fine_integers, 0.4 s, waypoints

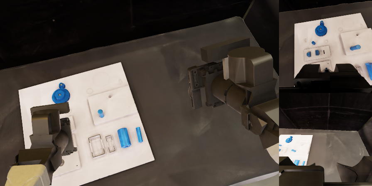R 339 -252 223, 75 0 -66, -1 -100 0, 74. L 377 151 42, 54 -7 -84, -17 -98 -3, 10. Camera 139 -5 766, 41 -14 -90, -33 -94 0
33873,-25188,22342,28599,-95,12958,7399,37673,15077,4217,29789,-2730,8776,971

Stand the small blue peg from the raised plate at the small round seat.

33864,-25172,22315,28615,-101,12946,7400,37484,14908,4995,29555,-2621,8909,0
